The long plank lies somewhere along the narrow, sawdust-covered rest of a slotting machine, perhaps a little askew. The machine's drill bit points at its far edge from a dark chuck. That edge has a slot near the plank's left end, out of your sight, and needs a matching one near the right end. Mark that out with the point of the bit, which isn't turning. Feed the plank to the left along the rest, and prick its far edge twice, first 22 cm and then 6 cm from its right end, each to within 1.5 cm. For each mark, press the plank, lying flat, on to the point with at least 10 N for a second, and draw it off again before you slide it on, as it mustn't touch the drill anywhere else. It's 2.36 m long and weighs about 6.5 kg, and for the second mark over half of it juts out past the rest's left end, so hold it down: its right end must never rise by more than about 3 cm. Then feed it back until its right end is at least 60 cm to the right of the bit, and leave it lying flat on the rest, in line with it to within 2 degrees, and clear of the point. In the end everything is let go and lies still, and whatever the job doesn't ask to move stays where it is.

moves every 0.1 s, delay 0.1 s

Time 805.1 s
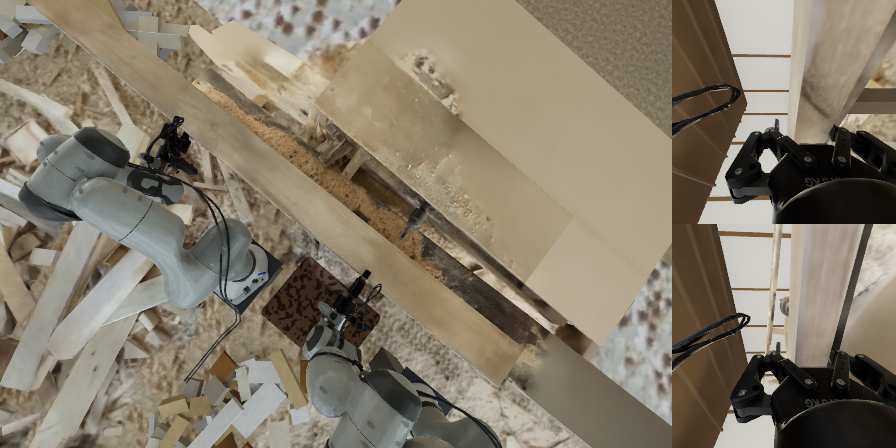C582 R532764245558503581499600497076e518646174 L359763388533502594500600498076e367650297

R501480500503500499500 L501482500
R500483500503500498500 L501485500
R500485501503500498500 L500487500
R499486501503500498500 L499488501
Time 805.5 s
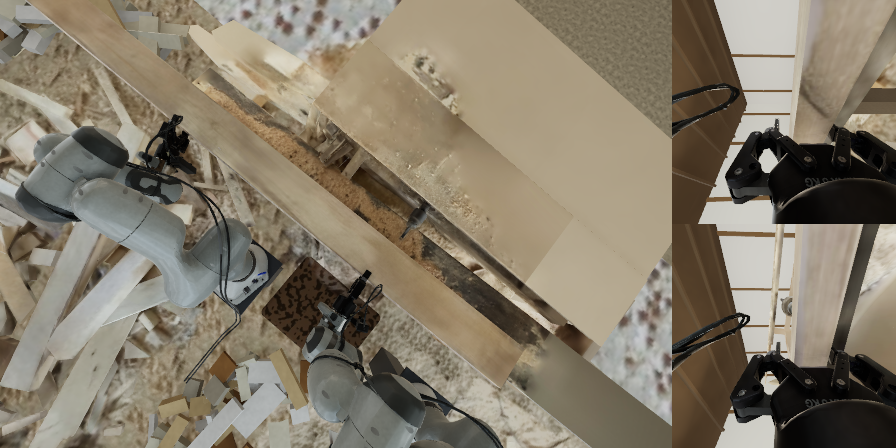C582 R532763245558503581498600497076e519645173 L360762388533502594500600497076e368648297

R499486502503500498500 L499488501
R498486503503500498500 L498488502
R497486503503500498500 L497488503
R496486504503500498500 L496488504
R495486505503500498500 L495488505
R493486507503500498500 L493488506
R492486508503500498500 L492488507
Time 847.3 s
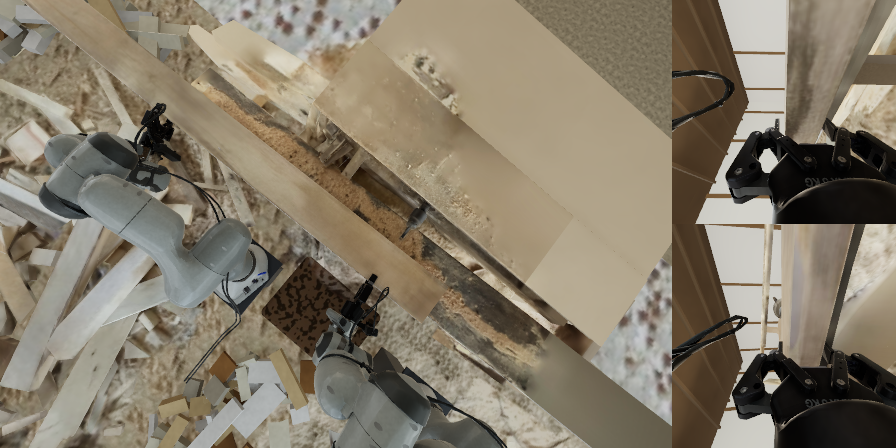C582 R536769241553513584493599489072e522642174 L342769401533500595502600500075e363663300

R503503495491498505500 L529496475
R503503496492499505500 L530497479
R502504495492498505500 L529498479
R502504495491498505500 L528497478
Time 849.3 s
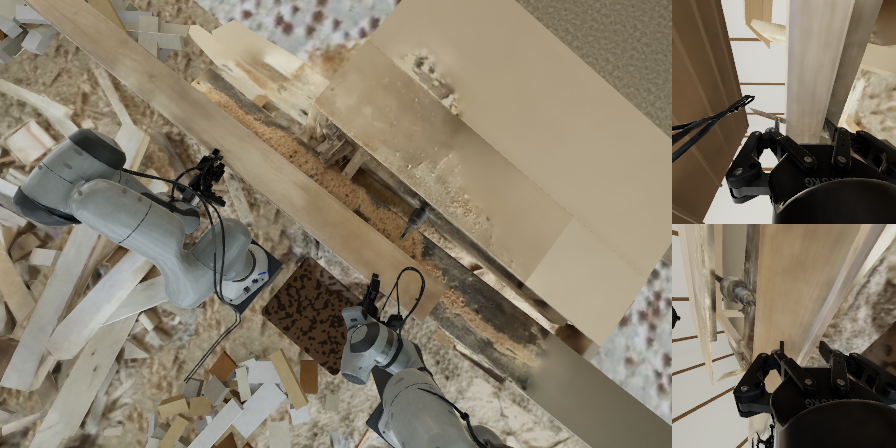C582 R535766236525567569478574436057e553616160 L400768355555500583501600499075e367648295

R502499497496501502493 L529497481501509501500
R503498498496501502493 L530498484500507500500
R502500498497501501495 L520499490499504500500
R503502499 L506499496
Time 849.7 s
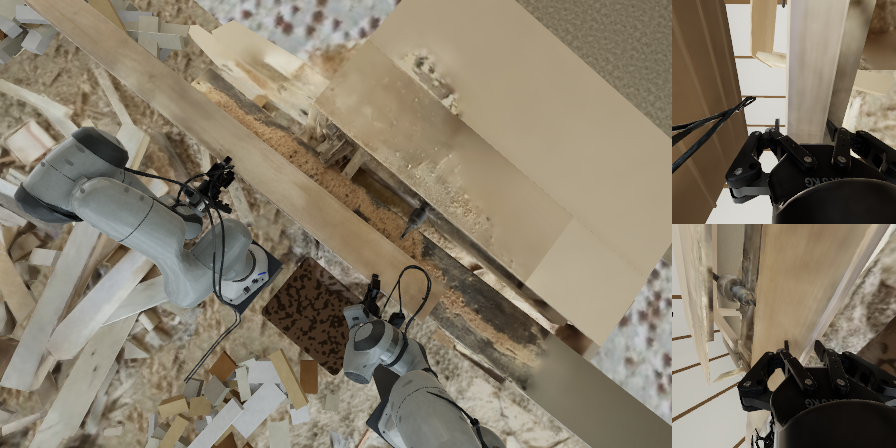C582 R535764236523570568478571433050e555615158 L411767348563500578501600499075e368648296

R504503500 L498498500
R505503501 L500498499
R506503503 L501499498
R506503503 L501499498
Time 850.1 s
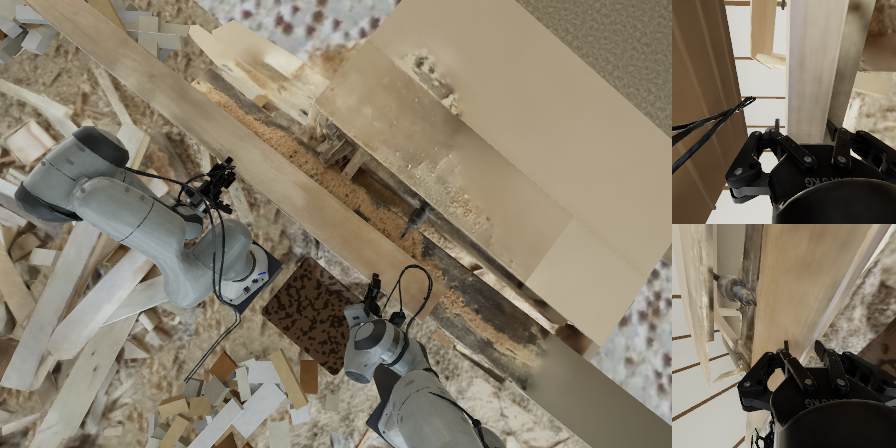C582 R536764237524570567478571434050e555615158 L410767349563500578501600499075e368648297

R505504503 L501499498
R504504502 L501499498
R505504502 L501499498
R505504503 L501498499
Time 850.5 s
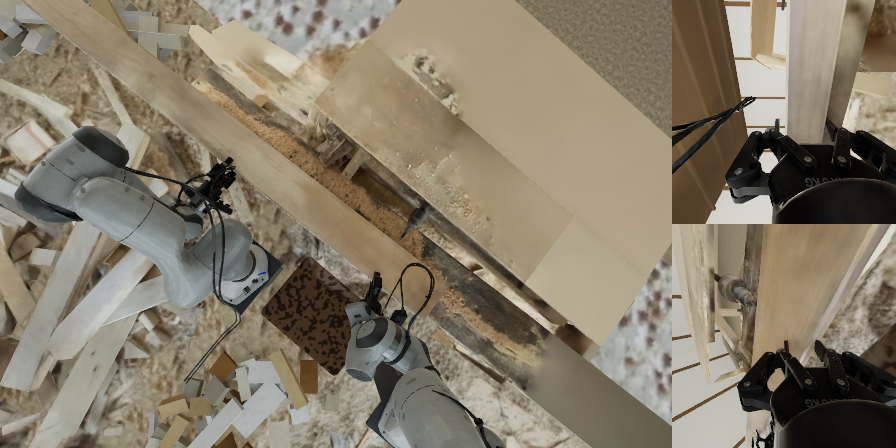C582 R537764238524570567478571433050e556615159 L410767348563500577501600499075e368648297

R506504503
R505503503
R505503502
R505504503
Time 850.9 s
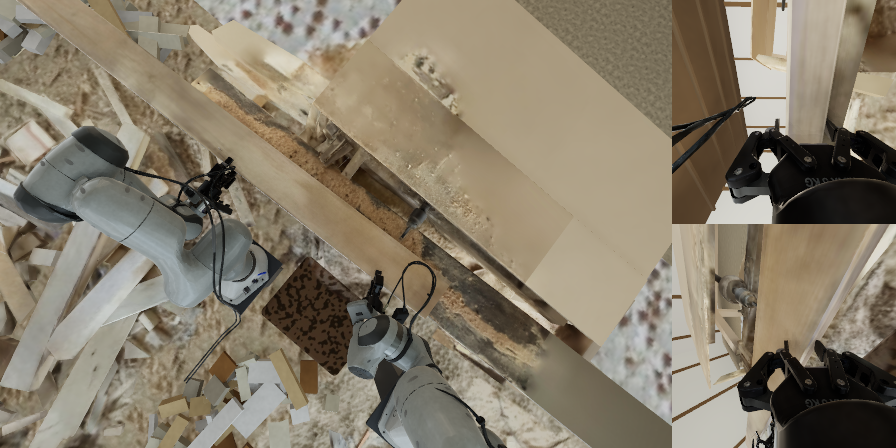C582 R538764240524570567478571434050e556616159 L410767348563500577501600499075e368648296

R505504503
R505504503
R505504503
R505504502
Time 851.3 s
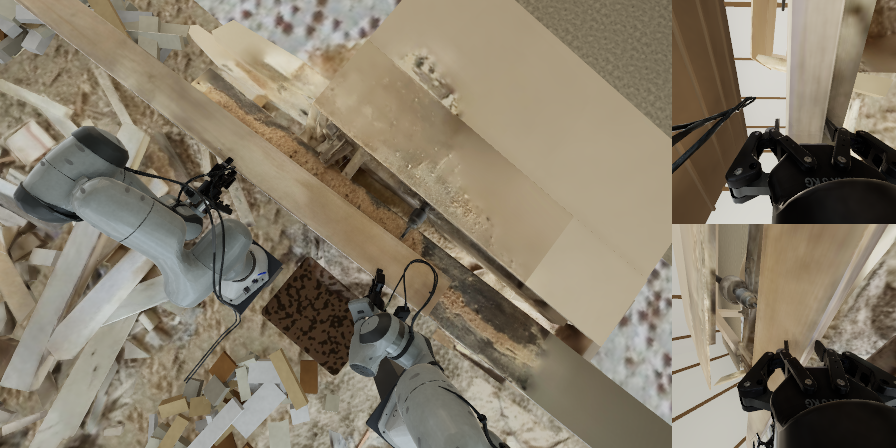C582 R539764241524570567478571434050e556616160 L410767348563500577501600499075e368648296

R505504502
R505503503
R505503503
R505504503
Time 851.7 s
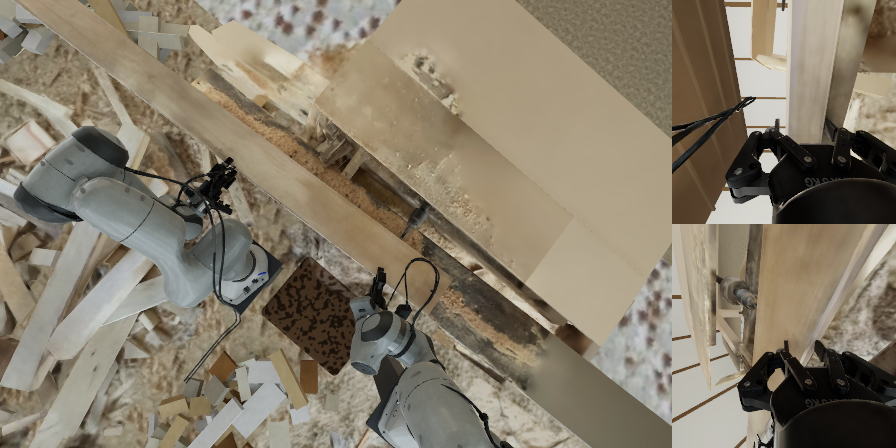C582 R540764242524570567478571434050e556616161 L410767348563500577501600499075e368647296

R505504503
R505504502
R505504503
R505504503
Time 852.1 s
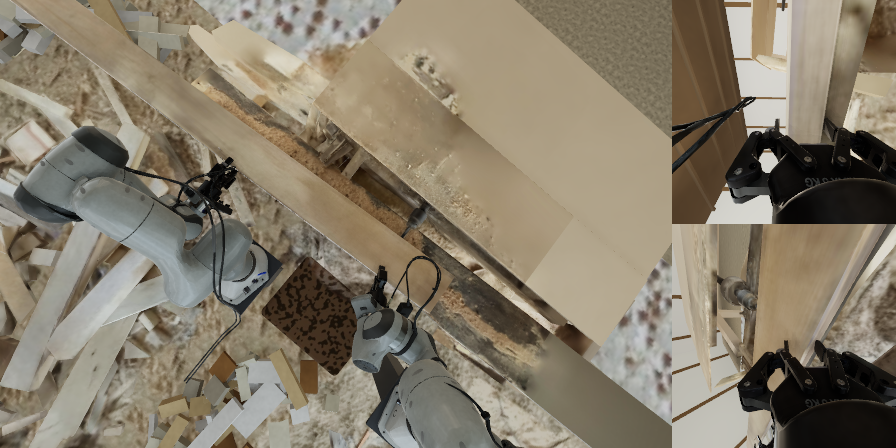C582 R541764244524570567478571434050e557616161 L410767348563500577501600499075e368647296

R505504503
R505504502
R505503502
R505503502
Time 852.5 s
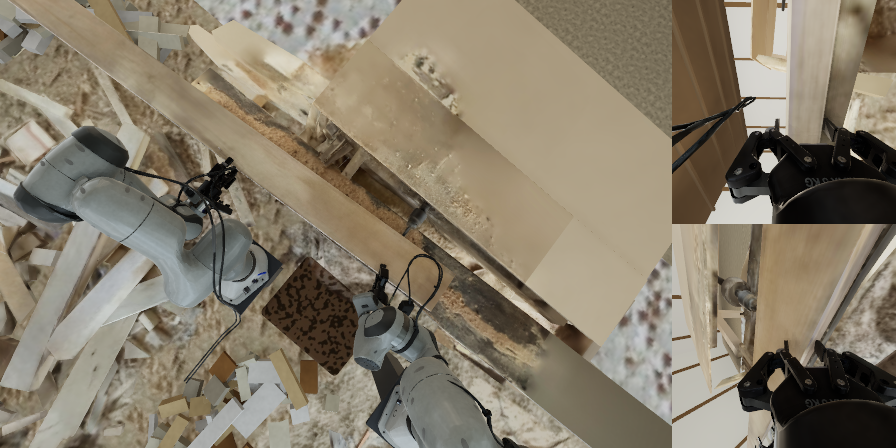C582 R542764245524570567478571433050e557616162 L410767348563500577501600499075e368647296

R505504502
R506504503
R506503504
R507503505
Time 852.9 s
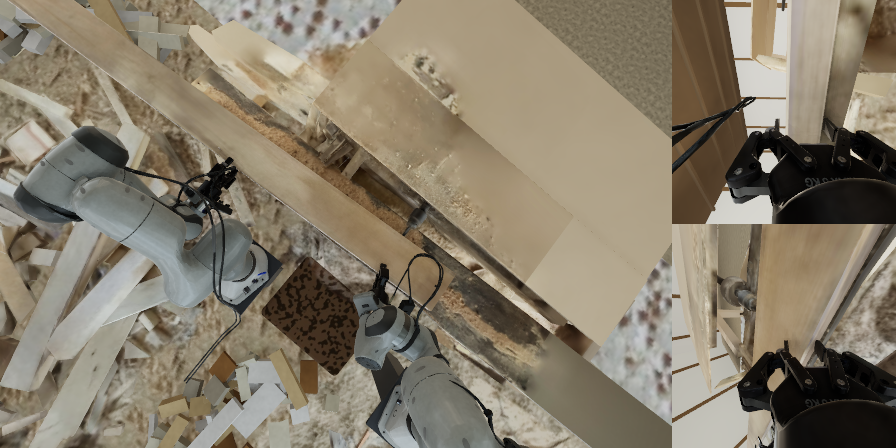C582 R542764245523570567478571433050e557616162 L410767348563500577501600499075e368647296

R508503506
R509503507
R509503508
R510503508
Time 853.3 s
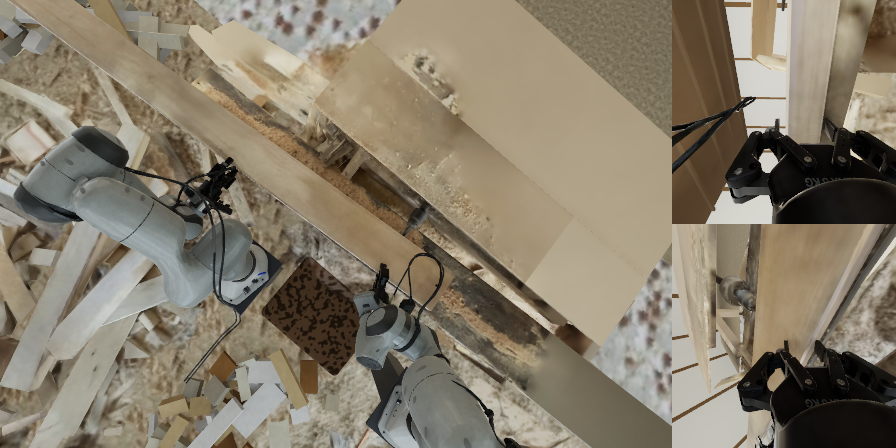C582 R542765245522571567478570432050e557616162 L410767348563500577501600499075e368647296

R511503509
R512503510
R512503510
R512503510
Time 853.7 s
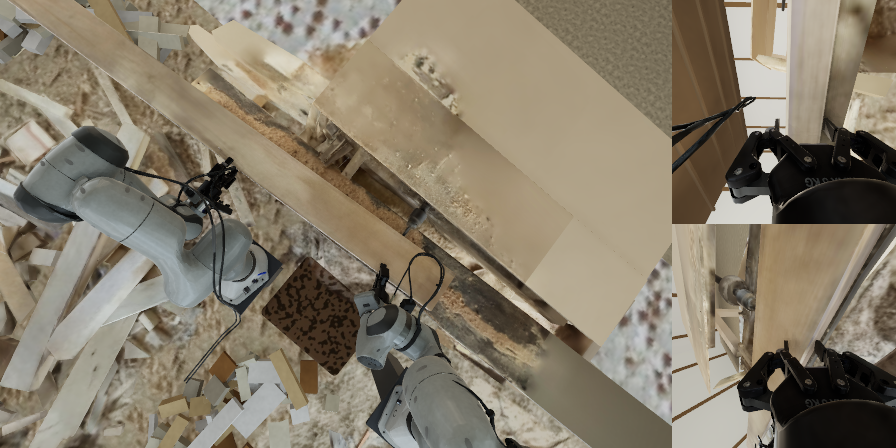C582 R542765245522571567478570432050e558616162 L410767348563500577501600499075e368647296

R512503510501503500500
R512503510501503500500
R512503510501503499500
R500500500500500500500
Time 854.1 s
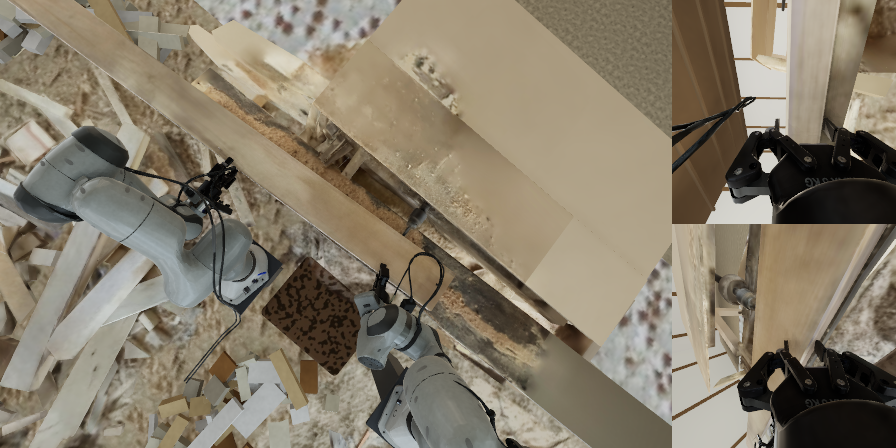C582 R542764245521571567478570432050e558616162 L410767348563500577501600499075e368647296

hold
hold
hold
hold
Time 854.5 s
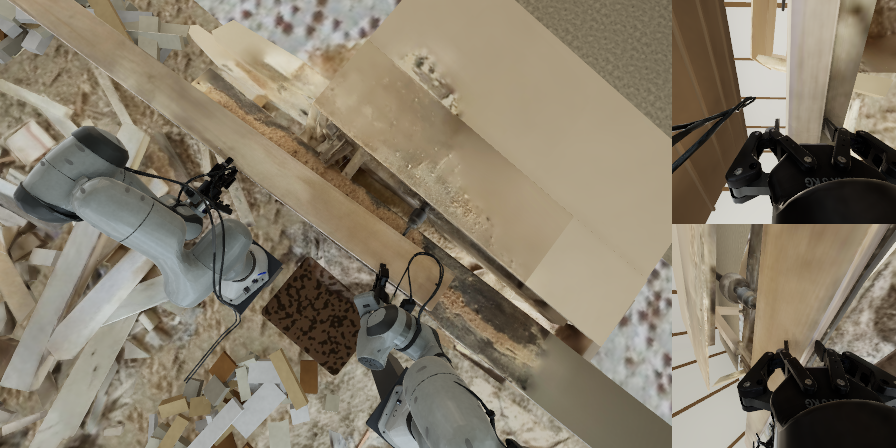C582 R542764245521571567480570432050e557616162 L410767348563500577501600499075e368647296

R500503500500504501500
R499505499501506501500
R499505500500504500500
R500504500
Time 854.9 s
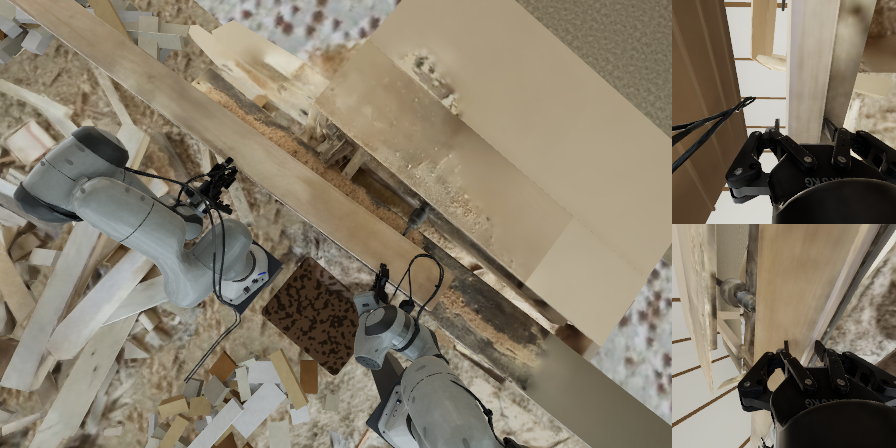C582 R542765245524570567475571434050e557616162 L410767348563500577501600499075e368647296

R502503500
R503502500
R504502501
R504502502
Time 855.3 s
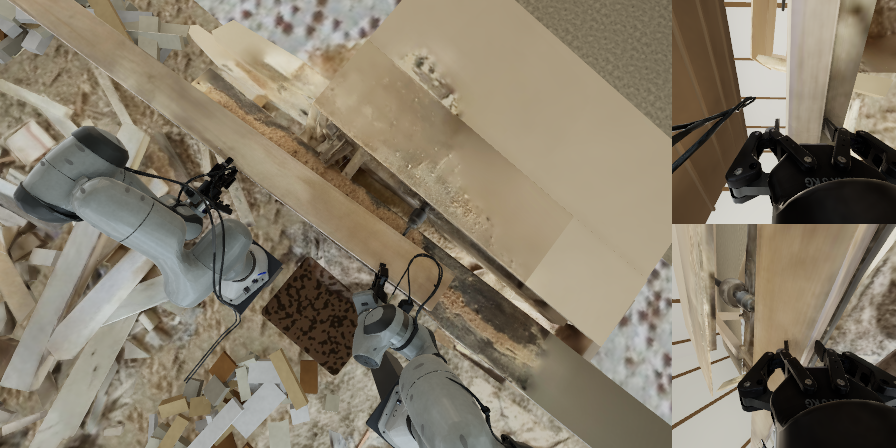C582 R542765246524571567475571434050e557617163 L410767348563500577501600499075e368647296

R505502503
R506502504
R507502505
R508502505
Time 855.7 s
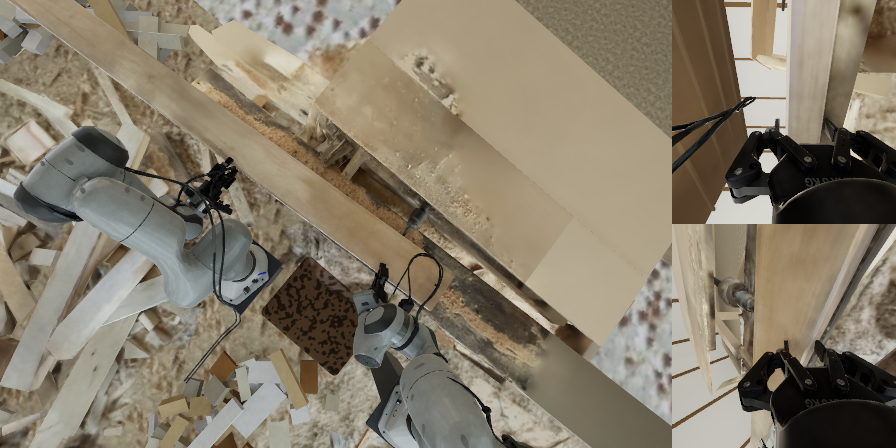C582 R542765246523571566475570433050e557617163 L410767348563500577501600499075e368647296

R508502506
R509502507
R510502508
R511502509
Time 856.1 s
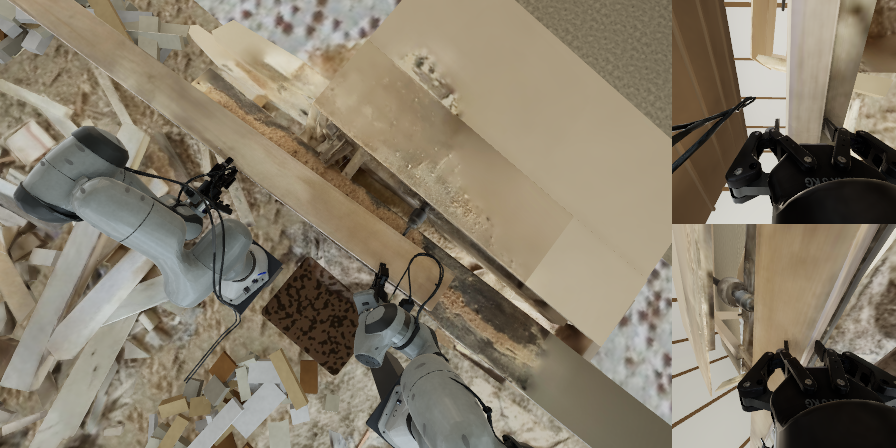C582 R542765246522572566475570433050e557617163 L410767348563500577501600499075e368647296

R512502510
R512502511
R512502511
R512502511502501498500
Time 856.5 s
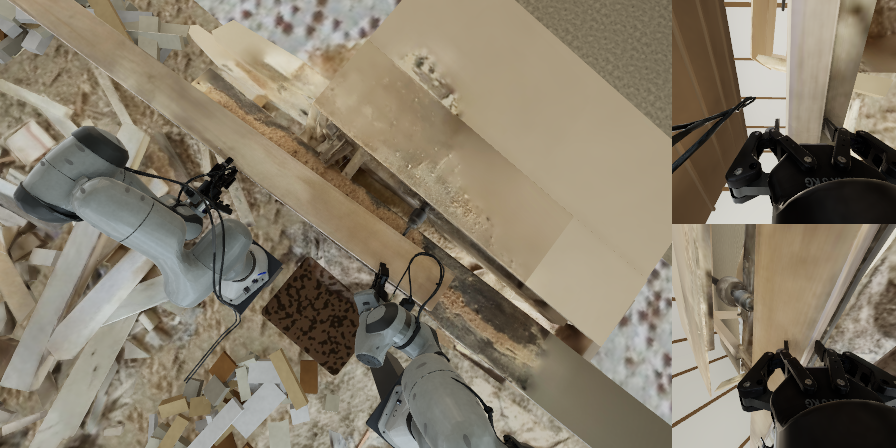C582 R542765246522572566475569432050e557617163 L410767348563500577501600499075e368647296

R512502511502501498500
R512502511502502498500
R513502511501502498500
R512502511501502498500
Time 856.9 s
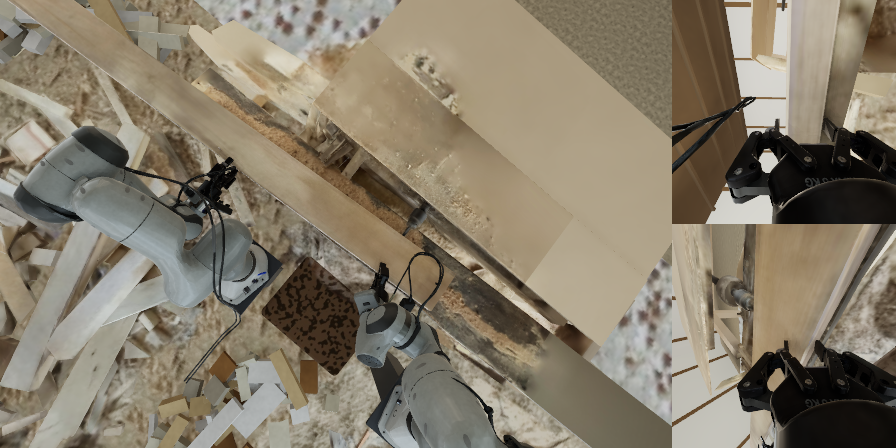C582 R542765246521572566475569433050e557617163 L410767348563500577501600499075e368647296

R512502511501502498500
R512502511501502498500
R512502511501502498500
R512502511501502498500
R512502511501502498500
R512502511501502498500
R512502511501502498500
R512502511501502498500
R512502511501502498500
R512502511501502498500
R512502511501502498500
R512502511501502498500
R512502511501502498500
R512502511501502498500
R512502511501502498500
R512502511501502498500
R512502511501502498500
R512502511501502498500
R512502511501502498500
R510501509501502498500 L500501500500500500485
R507501506501502498500 L500503500500500501485
R504501503501502498500 L500502500500500501460
R501500500501502498500 L500501500500500500460
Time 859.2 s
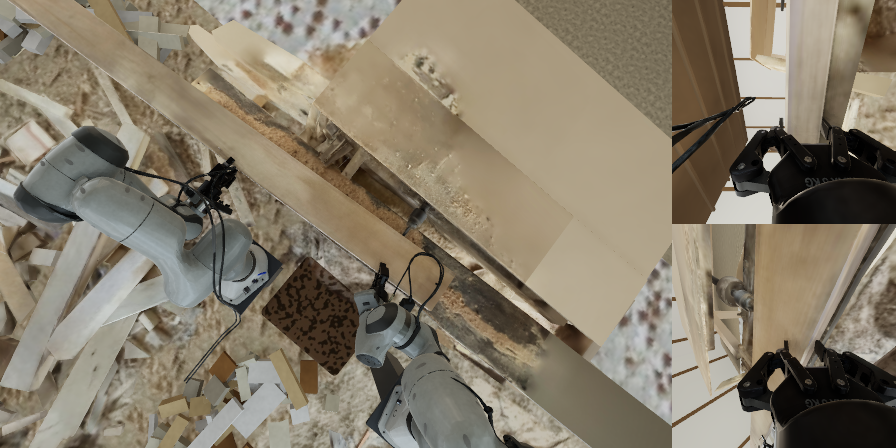C582 R542765246522572566475570433050e557617163 L410767348563501577500600499060e368647296

R501501499 L500499500500500500460
R500501498 L501497501501500500460
R499501497 L500496500501500500460
R498501495 L500495500501500500460
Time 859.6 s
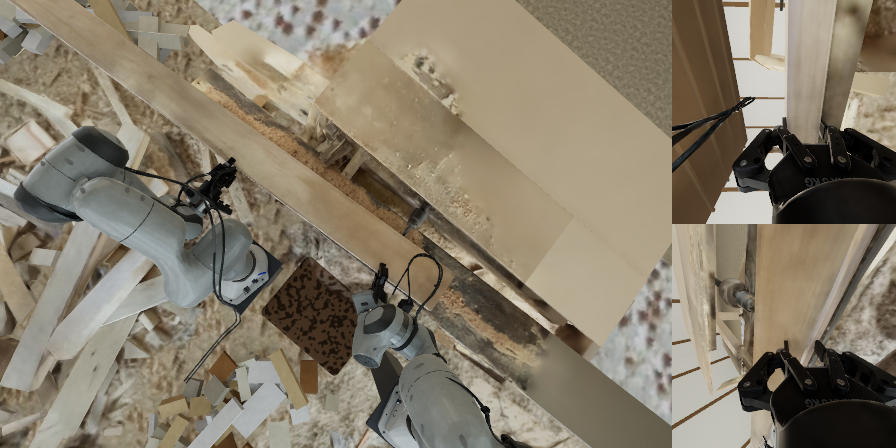C582 R542765246524571567475571434050e556617163 L410768348563501577500600499053e368647296

R497501494 L500495499
R497502493 L499495499
R497502494 L499495498
R497502493 L498495497
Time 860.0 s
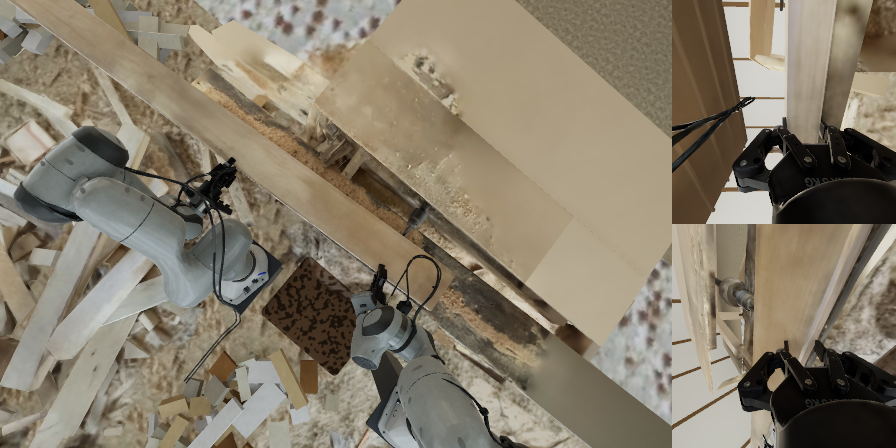C582 R540765244524571567475571434050e556617162 L410768348563501577500600499053e369647296

R497501493 L498495497
R497501493 L497495496
R497502494 L497495496
R498502493 L496495495
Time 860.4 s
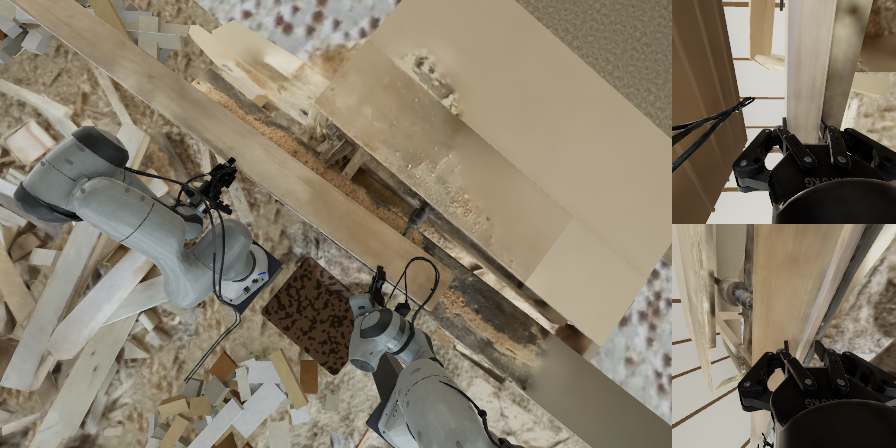C582 R539765243524571567475571434050e556616161 L410768348563501577500600499053e368647296

R498502493 L496495495
R497502493 L496495495
R496502494 L497496495
R497502494 L497495495
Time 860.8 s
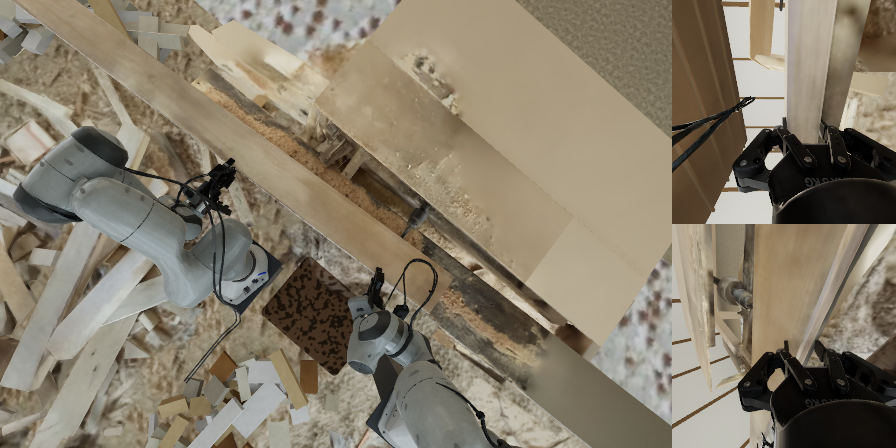C582 R538765242524571567475571434050e556616161 L409768347563501577500600498053e368647296

R498502493 L497495495
R498501493 L497495494
R497501493 L497495494
R497502493 L497495494
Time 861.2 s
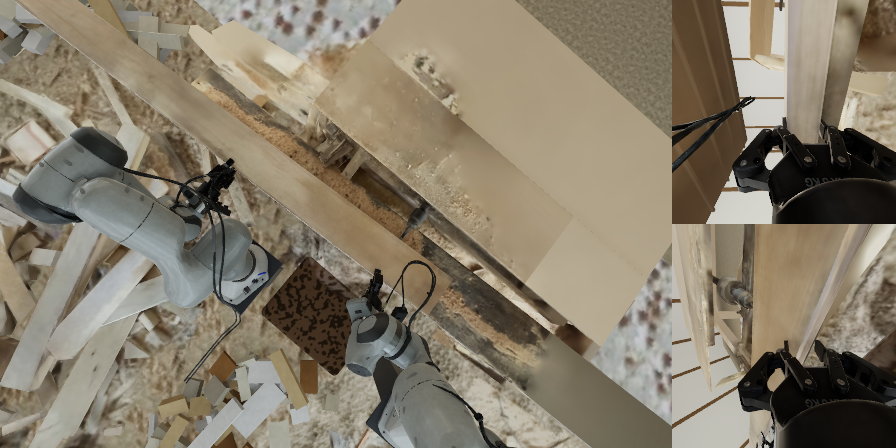C582 R537765240524571567475571434050e555616160 L409768347563502577500600498053e368647296

R497502493 L498495495
R497502494 L498495495
R497501494 L498495495
R498502493 L498495495
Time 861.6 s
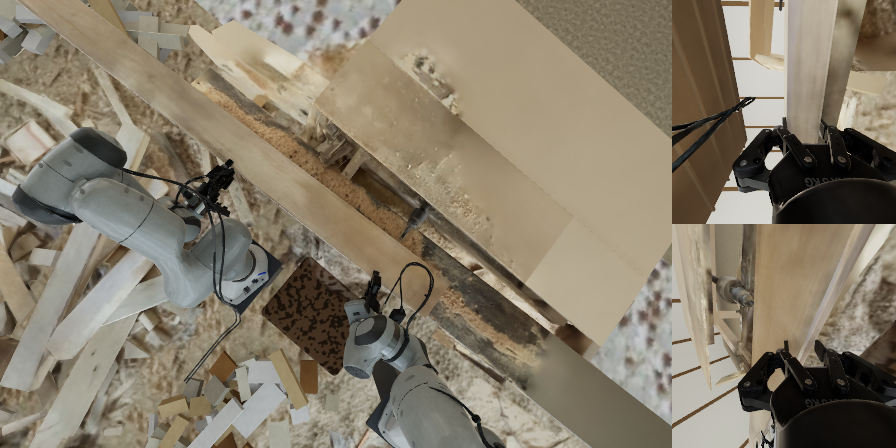C582 R536765239524571567475571434050e555616159 L408768346563502578499600498053e368647295

R497502493 L498495494
R497502493 L498495494
R498502495 L499497496
R500501496 L501499497
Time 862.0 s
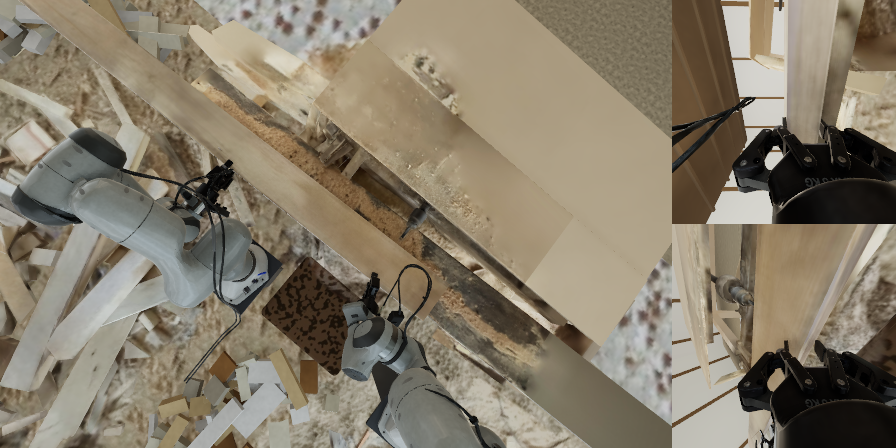C582 R534765237524571567475571434050e555616159 L407768346563502578499600498053e368647295

R501501497 L501499497
R501502497 L501499498
R501502497 L501499498
R501502497 L501499498
R501502497 L501499498
R501502497 L501499498
R500502497 L501499498
R500502498 L501499498
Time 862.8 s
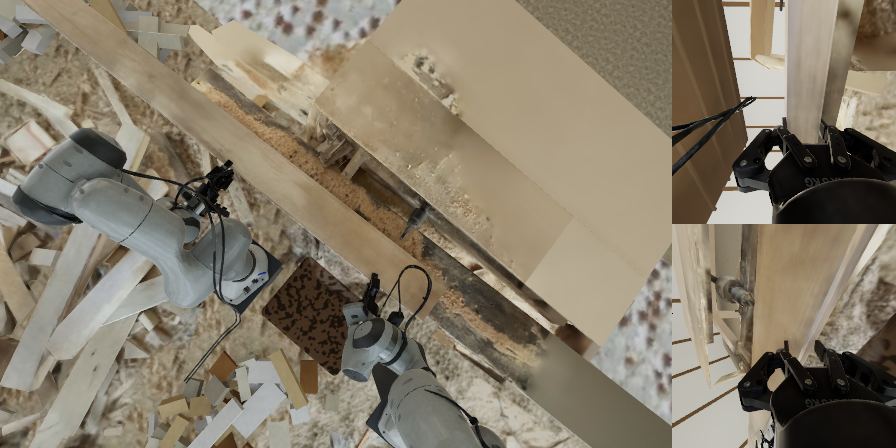C582 R535765237524571566475571434050e555616159 L407768346563501578500600499053e367648295

L501499498
L501499498
L501499498
L501499498
L501499498
L501499498
L501499498
R501503502501499499508 L501499498500500500523
R503506503502498498508 L501499498500500500523
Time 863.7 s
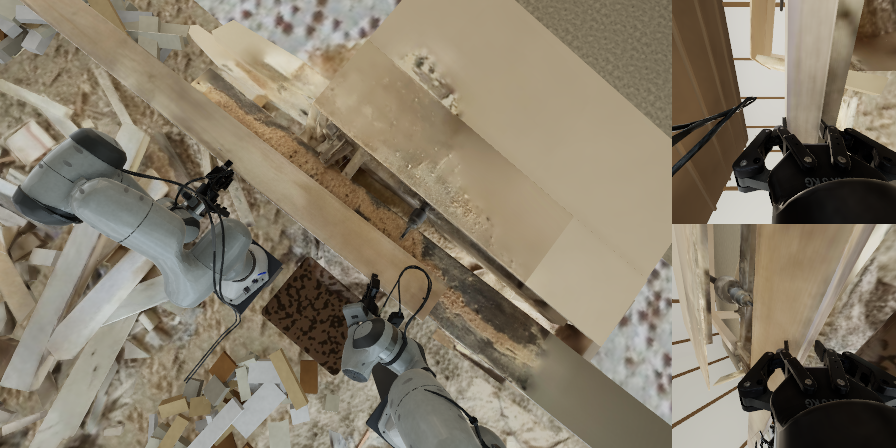C582 R535765237524571566475571434051e554616159 L407768346563501578500600499053e367648295

R502507503504500498513 L491499503500499500523
R500506501505501498507 L478501510499496500515
R498504501506502498513 L469501520499493500506
R500505501507503498507 L471501524499490500500
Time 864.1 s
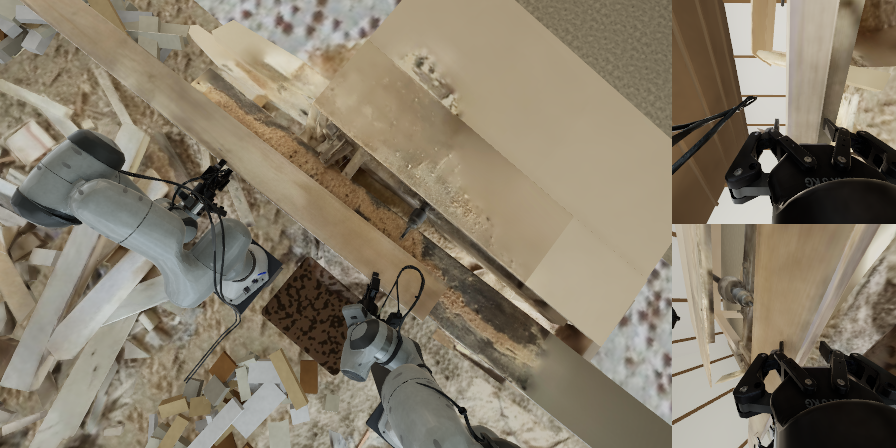C582 R535768237527565571477576439067e551618162 L401767348560500580500600500075e366648294

R500504501507503497505 L474502525499490500500
R499503501507502497500 L474502525499490500500
R499501503508503497500 L471502526499490501500
R501501503508503497500 L472502526499490501500
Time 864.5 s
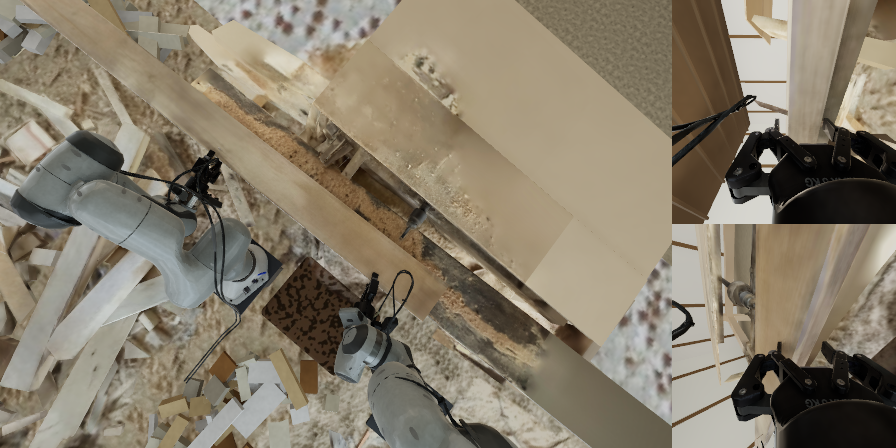C582 R536769238532556576478583448072e545621166 L389767358547500588500600500076e366648294

R500502503508503496500 L473502526499490500500
R500501503509503496500 L472502526499490500500
R500500503509504496500 L471503525499490500500
R500501502508504496500 L472502525499494500500
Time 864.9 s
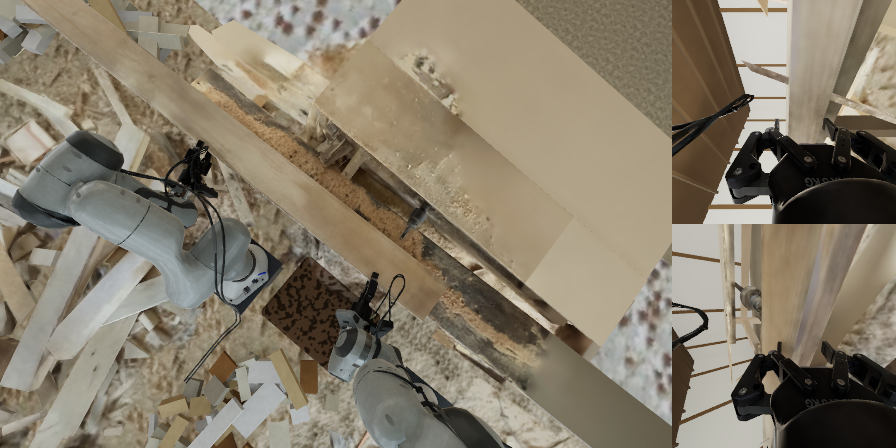C582 R536770239539545581481589460072e539626169 L378767368535500594500600500076e366649294

R501500503508503496500 L474502524
R501500503507503496500 L475502522
R501500501505502497500 L483502516
R499499502505502498500 L489502514
